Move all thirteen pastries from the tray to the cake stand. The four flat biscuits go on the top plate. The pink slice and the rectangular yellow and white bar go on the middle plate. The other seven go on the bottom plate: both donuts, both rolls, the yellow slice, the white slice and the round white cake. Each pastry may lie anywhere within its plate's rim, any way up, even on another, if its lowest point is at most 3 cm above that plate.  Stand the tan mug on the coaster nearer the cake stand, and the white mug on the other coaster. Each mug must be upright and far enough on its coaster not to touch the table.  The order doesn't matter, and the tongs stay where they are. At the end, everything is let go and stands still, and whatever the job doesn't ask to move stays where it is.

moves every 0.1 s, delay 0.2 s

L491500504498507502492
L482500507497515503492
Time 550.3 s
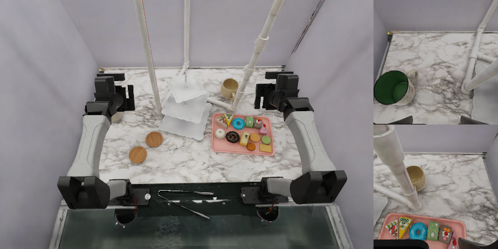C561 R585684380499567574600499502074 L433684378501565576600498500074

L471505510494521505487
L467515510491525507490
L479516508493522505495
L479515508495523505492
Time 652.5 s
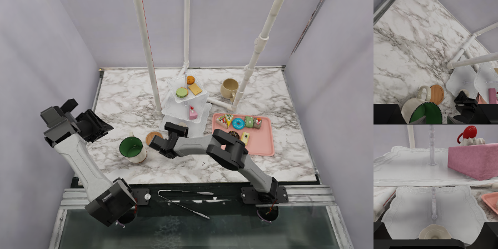C561 R495731376531518594595501469044 L423682346522569569576444531032

R499497500500500500520
R499497501500500500520
R493495501500500501512
R487493500501499502500
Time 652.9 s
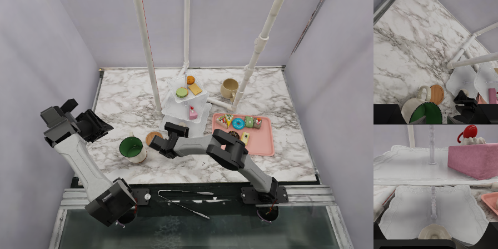C561 R496731376531518593595500469058 L423682346522569569576444531032

R482486495504500508500
R482484488505501511500
R485485477503500507500
R486486472502499504500
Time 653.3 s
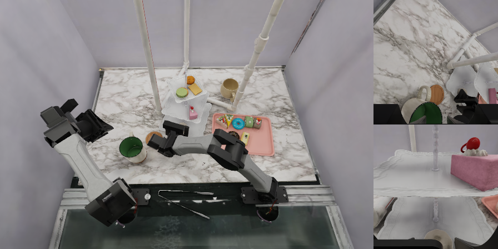C561 R494728375531519593595499469062 L423682346522569569576444531032

R499488475500497502500
R511491480497495501500
R519493486496496498500
R525493495495496496500
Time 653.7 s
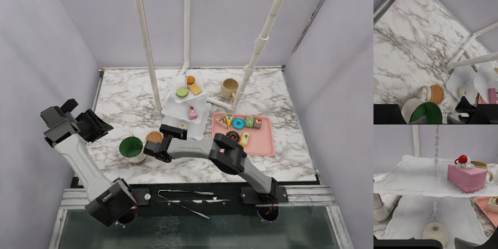C561 R493722367528520594596498471062 L423682346522569569576444531032

R526499502496495498500
R535507500493492493500
R542511500492490489500
R546511498491487488495
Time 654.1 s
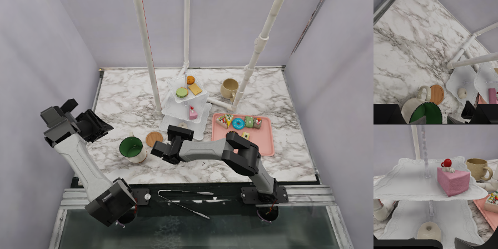C561 R498720365522523595597504476062 L423682346522569569576444531032

R547512496491484488495
R549512496491482488490
R549512497492480489490
R540512497493482490490
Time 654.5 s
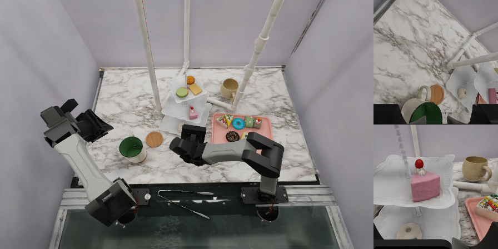C561 R511721366511527596599505487054 L423682346522569569576444531032

R538511498495481491500
R537510499497480494500
R538509499498481494500
R537508500499481494500
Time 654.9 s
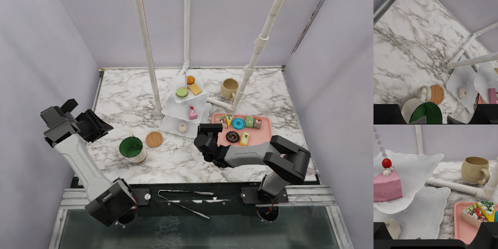C561 R525721366496530595600503503043 L423682346522569569576444531032

R535507501500481495500
R533506501501482496500
R527507502500485496500
R520508502500488496500
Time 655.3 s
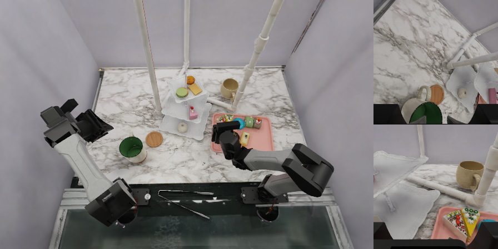C561 R540720369484528595599503516043 L423682346522569569576444531032

R515508502500491497500
R513509501500493498500
R509509499499495498500
R504512499497496498500
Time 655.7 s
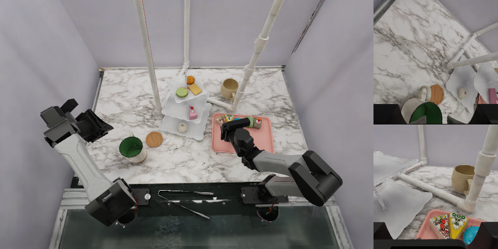C561 R548719371477526594597501523043 L423682346522569569576444531032

R501513500496498498500
R501515502496499497500
R501517504495500497500
R500514506496501498500
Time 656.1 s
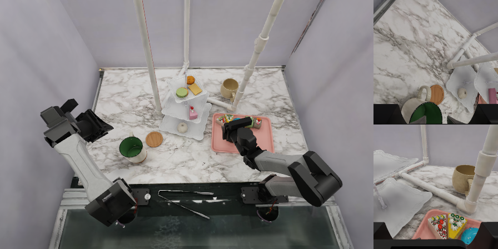C561 R549721372474527593596501527043 L423682346522569569576444531032

R499510508497501499500
R498505509
R499502508
R499500506
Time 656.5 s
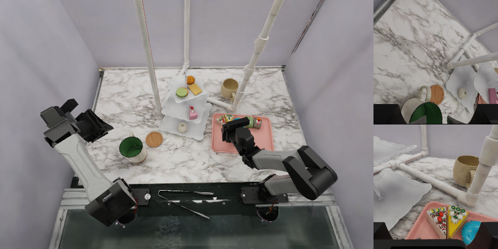C561 R550726372475533591596499527043 L423682346522569569576444531032

R499500506
R499500506
R499500506
R500500504
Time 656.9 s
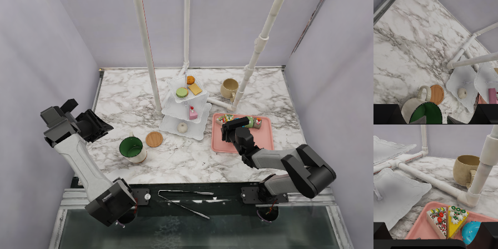C561 R549726373475533591596499527043 L423682346522569569576444531032

R500500502
hold
hold
hold
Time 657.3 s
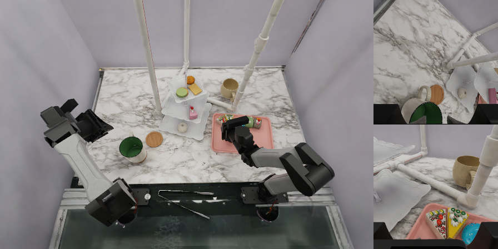C561 R549726374475533591597499526043 L423682346522569569576444531032

hold
R499506509499503500500
R499512516499505500500
R500514517498506500500
R501514513499505500500
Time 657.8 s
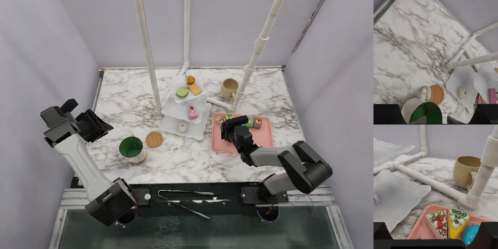C561 R548727376476532591597500526043 L423682346522569569576444531032

R501510512500503500500
R501509511
R502509508
R500507506
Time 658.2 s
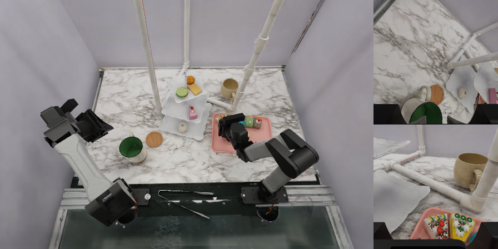C561 R547730381478533592597500524043 L423682346522569569576444531032

R499507506500500499500
R499507506
R500507505
R500507503
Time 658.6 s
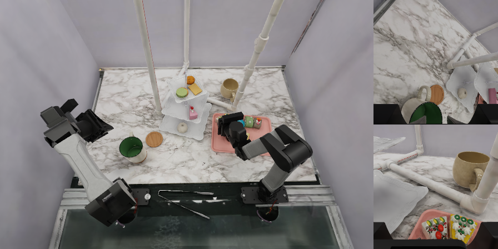C561 R547732384479532592597501522043 L423682346522569569576444531032

R501505501
R501504499
R502503498
R502503498
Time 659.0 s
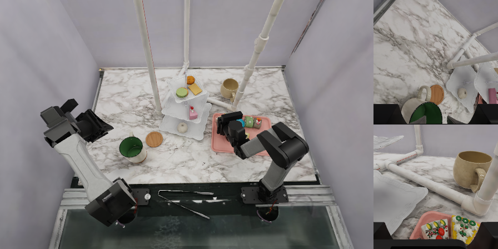C561 R546733385479532592597501522043 L423682346522569569576444531032

R502503498
R502503498
R502503498
R502503498
R501503498
R501503498
R501503498
